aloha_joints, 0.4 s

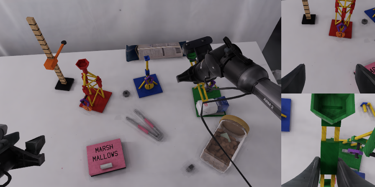R joints 24 104 -83 -11 46 12, 445 -174 160, 49 1 -87, 19 -98 10, 20. L joints 30 44 -29 -49 49 62, 233 294 213, 78 -15 -61, -19 -98 0, 60. Camera 3 5 707, 58 1 -82, -4 -100 -4
[0.517, 0.764, -0.513, -0.859, 0.859, 1.084, 0.57, 0.417, 1.822, -1.453, -0.200, 0.806, 0.203, 0.19]

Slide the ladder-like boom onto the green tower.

[0.517, 0.764, -0.513, -0.859, 0.859, 1.084, 0.58, 0.298, 1.767, -1.499, -0.391, 0.514, 0.446, 0.17]
